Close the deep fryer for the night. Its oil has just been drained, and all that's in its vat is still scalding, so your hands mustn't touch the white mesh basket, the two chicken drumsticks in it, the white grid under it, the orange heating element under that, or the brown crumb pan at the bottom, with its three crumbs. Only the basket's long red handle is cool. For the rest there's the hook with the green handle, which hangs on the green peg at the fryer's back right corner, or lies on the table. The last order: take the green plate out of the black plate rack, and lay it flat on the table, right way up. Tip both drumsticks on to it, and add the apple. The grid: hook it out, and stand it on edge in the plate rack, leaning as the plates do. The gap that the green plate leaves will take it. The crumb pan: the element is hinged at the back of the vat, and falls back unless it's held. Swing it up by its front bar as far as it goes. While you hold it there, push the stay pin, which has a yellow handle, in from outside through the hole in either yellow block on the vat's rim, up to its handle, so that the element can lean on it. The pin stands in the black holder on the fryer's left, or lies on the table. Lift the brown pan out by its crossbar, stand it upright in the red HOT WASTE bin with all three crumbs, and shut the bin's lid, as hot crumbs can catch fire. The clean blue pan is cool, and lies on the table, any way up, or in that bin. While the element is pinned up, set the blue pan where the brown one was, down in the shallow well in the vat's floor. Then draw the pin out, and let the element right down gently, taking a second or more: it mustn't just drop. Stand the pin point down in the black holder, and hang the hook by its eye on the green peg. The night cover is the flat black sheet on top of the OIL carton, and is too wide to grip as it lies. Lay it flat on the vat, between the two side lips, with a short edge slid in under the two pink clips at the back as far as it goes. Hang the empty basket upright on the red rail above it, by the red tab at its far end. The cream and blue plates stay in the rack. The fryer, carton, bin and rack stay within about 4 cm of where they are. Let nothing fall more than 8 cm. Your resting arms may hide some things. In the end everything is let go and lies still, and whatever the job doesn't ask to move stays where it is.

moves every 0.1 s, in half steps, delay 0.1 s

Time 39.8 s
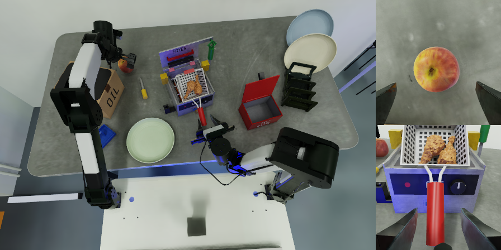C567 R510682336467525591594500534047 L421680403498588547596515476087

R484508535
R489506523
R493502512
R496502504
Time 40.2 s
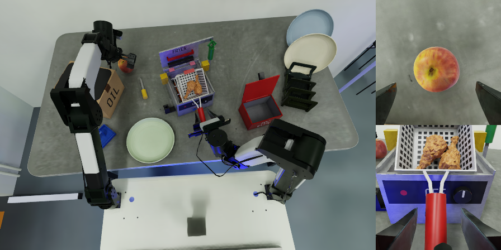C567 R508683341467525591594500534047 L421680403498588547596515476087

R498500500500498500460
R498502500500498500460
R498500500500500500467
R500500500500500500479
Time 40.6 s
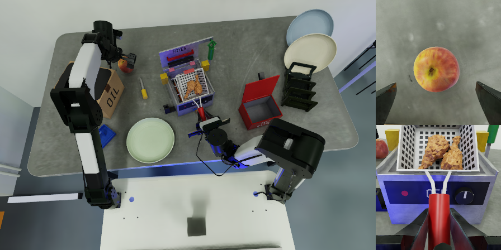C567 R507683341466525591594500535022 L421680403498588547596515476087

R500500500500500500479
R500500500500500500479
R500488500
R500474500
R498448502494500498490
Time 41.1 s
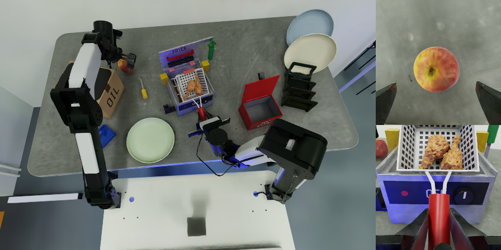C567 R508683341466526590593499536022 L421680403498588547596515476087

R496426504490502497490
R496416500480500495490
R500422494471500490490
R497442448463488490490
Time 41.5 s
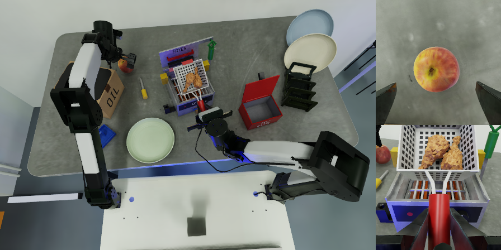C567 R507668341466534588593500536022 L421680403498588547596515476087

R495464404460478492490
R485480381458470494490
R475482382456468497490
R466484398458470500490
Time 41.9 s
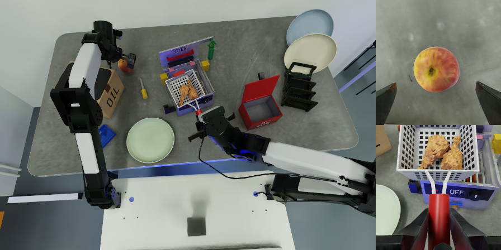C567 R504661321454560566585507552022 L421680403498588547596515476087

R457486405458470500490
R445492415458468500490
R435498418460468502490
R418506423460468502490
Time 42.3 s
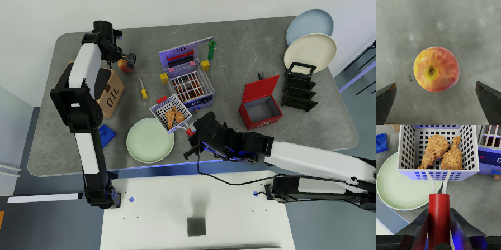C567 R494661304445576535573522565022 L421680403498588547596515476087

R406508427460468504490
R394512430460468504490
R386516429462468504490
R405512446472476504490
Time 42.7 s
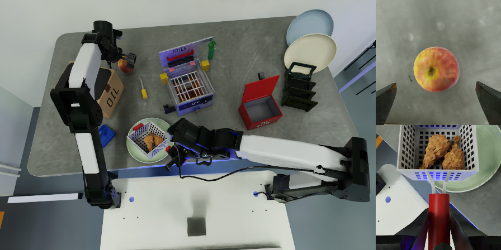C567 R478666292443582506561537570022 L421680403498588547596515476087

R428506462482484505490
R459494484492494508490
R478488495498498508490
R488486499500498506490
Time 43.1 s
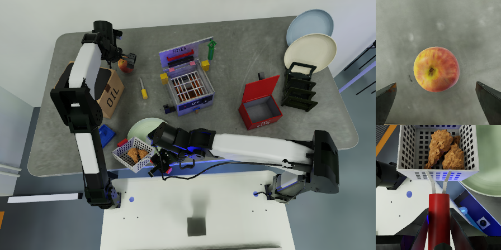C567 R468669285443582491556546570022 L421680403498588547596515476087

R488486499
R488486499
R490488501
R490488499
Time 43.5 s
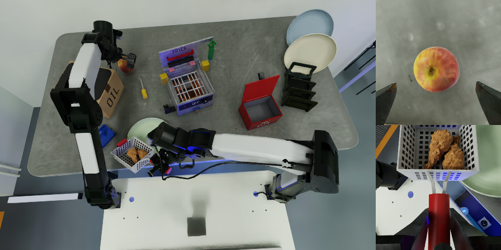C567 R468669285443582491555546570022 L421680403498588547596515476087

R490488501
R490488501
R490488499
R490488499
R490488499
R490488499
R490488499
R492490500
R494494500
R496496500
R496496500
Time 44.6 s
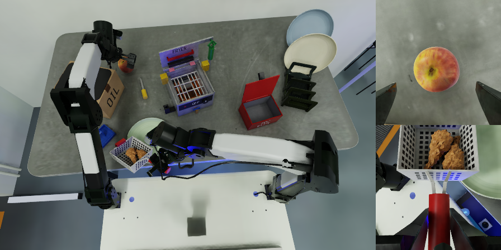C567 R467668285442581491554546570022 L421680403498588547596515476087

R496496500
R496498500
hold
hold
hold
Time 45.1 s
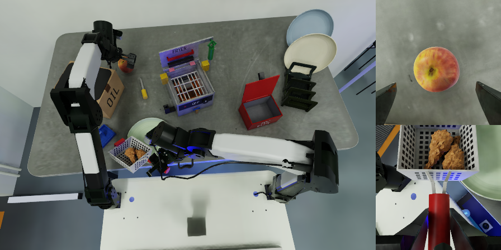C567 R467668285442581491554547570022 L421680403498588547596515476087

hold
R500502504492502504490
R502504508482504507490
R503510512469508510490
R505512514459510514490
R503502514455510515490
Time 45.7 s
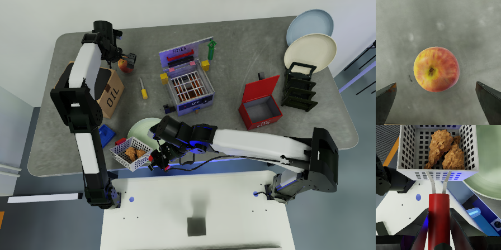C567 R467669287437576483553558561022 L421680403498588547596515476087

R501494514453510515490
R499488514455508515490
R501486514455508513490
R503488512459508512490
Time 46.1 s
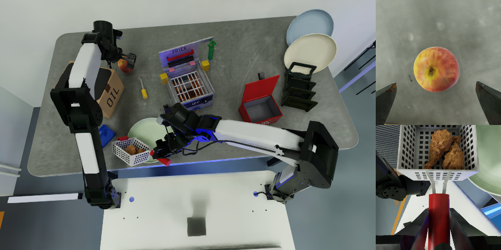C567 R467668292428561467550579536022 L421680403498588547596515476087

R503490510463508512490
R504492506467506510490
R504494506471506510490
R504496506473506510490
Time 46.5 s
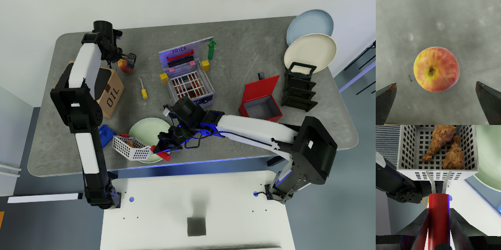C567 R468668294423550462547586519022 L421680403498588547596515476087

R504498504475504511490
R506500504475504513490
R508502504475506513490
R508504506475506513490
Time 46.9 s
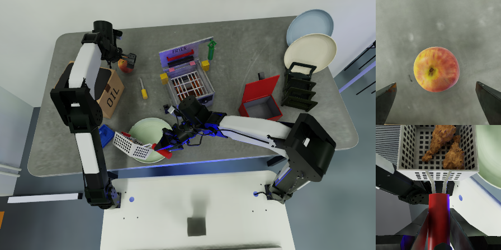C567 R468669297417538460541591502022 L421680403498588547596515476087

R508502506477506515490
R510504507477506515490
R510504507477506515490
R510504507479506517490
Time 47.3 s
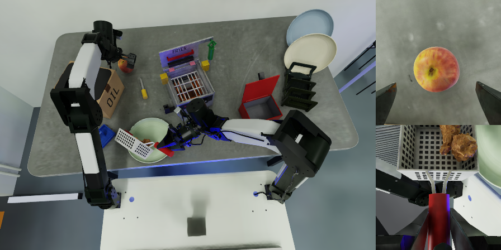C567 R470670299412526460533594487022 L421680403498588547596515476087

R510504507479506517490
R510504507479506515490
R510506507477506513490
R510508507477506513490
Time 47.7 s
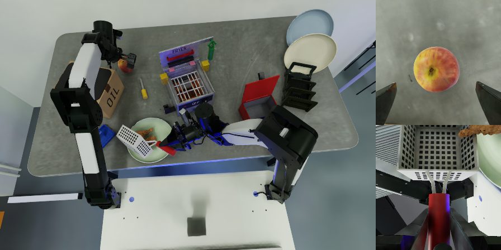C567 R471672300408512462523594474022 L421680403498588547596515476087

R512510507477508513490
R510506507481506511490
R508502506487506509490
R506500504492504504490
